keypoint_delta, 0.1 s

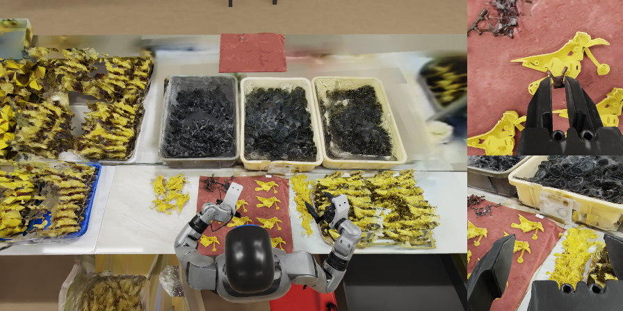R 295 957 365, -46 30 84, 89 8 46, 84. L -15 1104 392, 18 86 48, 93 1 -37, 12. Camera 1148, -1 87 50, 100 1 0

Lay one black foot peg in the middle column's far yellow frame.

R500500500 L501503502495499503507499499
